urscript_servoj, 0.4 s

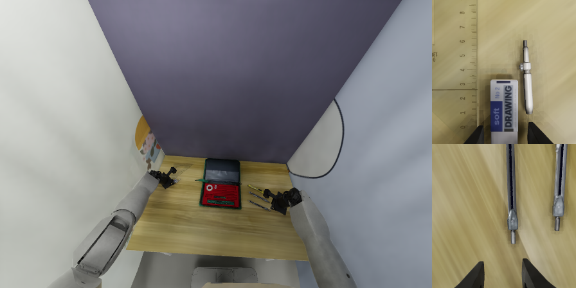R joints 8 -14 -1 95 57 -27 77, 444 -270 107, 13 23 -97, 88 -48 1, 26. L joints 27 30 -31 -39 -2 16 44, 637 392 20, 30 -29 -91, -69 -72 0, 29. Torso joints -108. Base. Camera 157 61 944, 69 1 -73, 1 -100 0
servoj([0.1446, -0.2435, -0.0143, 1.6515, 1.0012, -0.4686, 1.3483]) # right
rq_move(182) # right
servoj([0.4692, 0.5187, -0.5407, -0.6755, -0.0433, 0.2856, 0.7689]) # left
rq_move(172) # left
set_torso([-0.108])
set_base([0.000, 0.000, 0.0000])

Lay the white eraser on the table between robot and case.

rq_move(178) # right
servoj([0.4781, 0.5132, -0.5426, -0.6533, -0.0459, 0.2758, 0.7669]) # left
rq_move(170) # left
set_base([0.000, 0.000, -0.0004])
